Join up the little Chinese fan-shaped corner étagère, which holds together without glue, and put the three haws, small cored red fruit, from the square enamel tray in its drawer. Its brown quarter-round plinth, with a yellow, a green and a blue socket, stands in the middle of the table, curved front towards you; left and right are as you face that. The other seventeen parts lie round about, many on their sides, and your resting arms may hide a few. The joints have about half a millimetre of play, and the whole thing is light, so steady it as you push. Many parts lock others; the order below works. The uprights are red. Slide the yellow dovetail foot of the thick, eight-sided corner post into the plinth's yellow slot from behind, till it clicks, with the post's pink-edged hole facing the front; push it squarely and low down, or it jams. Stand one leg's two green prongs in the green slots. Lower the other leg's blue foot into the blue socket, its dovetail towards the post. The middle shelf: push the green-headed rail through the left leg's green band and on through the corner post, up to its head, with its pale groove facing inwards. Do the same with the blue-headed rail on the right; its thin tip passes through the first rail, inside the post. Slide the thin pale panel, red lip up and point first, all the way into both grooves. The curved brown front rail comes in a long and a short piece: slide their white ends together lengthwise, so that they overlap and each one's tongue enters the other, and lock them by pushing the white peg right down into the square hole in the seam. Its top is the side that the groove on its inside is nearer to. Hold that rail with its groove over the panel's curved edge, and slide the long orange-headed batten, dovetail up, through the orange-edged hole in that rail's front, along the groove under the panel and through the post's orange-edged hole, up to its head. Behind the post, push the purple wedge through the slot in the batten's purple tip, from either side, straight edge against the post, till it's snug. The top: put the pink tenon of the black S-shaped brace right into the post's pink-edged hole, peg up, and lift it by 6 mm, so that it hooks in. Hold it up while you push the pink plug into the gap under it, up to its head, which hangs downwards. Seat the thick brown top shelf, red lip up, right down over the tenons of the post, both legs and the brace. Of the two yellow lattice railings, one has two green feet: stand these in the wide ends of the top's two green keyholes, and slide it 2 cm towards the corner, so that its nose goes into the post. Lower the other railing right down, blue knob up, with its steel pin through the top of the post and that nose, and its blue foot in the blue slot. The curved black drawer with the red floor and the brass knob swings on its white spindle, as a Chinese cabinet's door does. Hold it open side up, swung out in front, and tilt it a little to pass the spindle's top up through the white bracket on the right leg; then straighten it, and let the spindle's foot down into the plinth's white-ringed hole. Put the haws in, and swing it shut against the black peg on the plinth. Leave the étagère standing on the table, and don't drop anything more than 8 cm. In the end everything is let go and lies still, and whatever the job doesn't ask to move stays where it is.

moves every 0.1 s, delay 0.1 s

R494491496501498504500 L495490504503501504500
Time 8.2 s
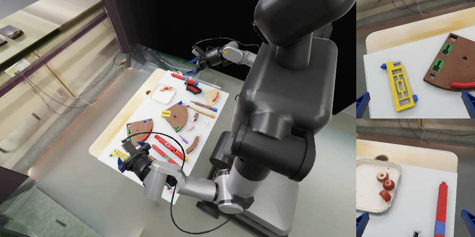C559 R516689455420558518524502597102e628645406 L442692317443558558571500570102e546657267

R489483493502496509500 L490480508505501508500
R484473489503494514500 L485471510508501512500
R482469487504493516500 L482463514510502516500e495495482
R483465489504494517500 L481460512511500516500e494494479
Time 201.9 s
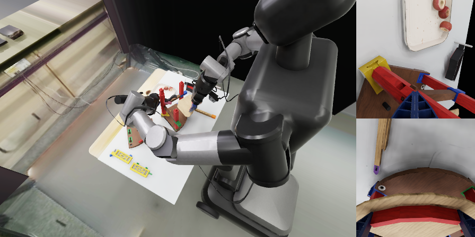C559 R519697388472596506482500402091e584627432 L476695391531573561530432566000e493624301

R489502492e479487501
R489500498
R490501501
R490501501e487487503
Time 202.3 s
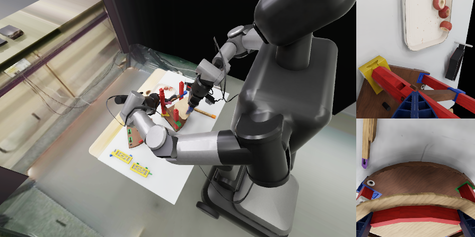C559 R514698385472596506482501402091e577624431 L476695391531573561530432566000e493624301

R494500499e487483505
R493499503
R494500502
R493500501e491488502
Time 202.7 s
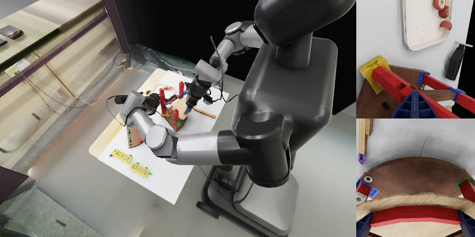C559 R512698386472596506482501402091e574620432 L476695391531573561530432566000e493624301

R493500499e488485502
R493499503
R496500503
hold
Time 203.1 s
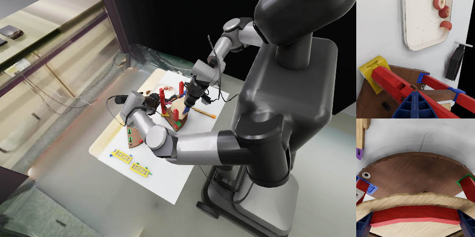C559 R509698386472596506482500402091e571617433 L476695391531573561530432566000e493624301

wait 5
R498499500
R495498500
R493499500
R492499499e491488500
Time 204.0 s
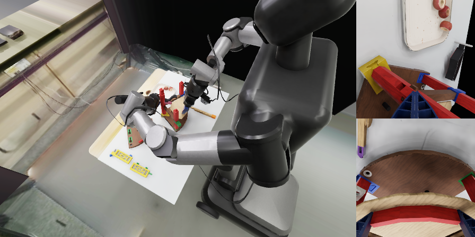C559 R508698386472596506482501402091e570616432 L476695391531573561530432566000e493624301

R493499499e490486501
R492498503
R495499502
hold
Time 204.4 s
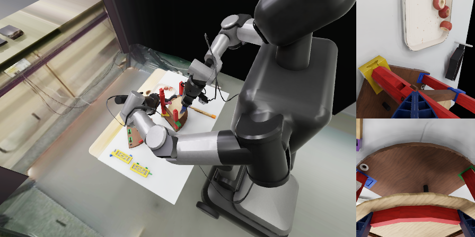C559 R506698387471596506482501402091e567613432 L476695391531573561530432566000e493624301

hold
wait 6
R499500500
R498500501
R496500501
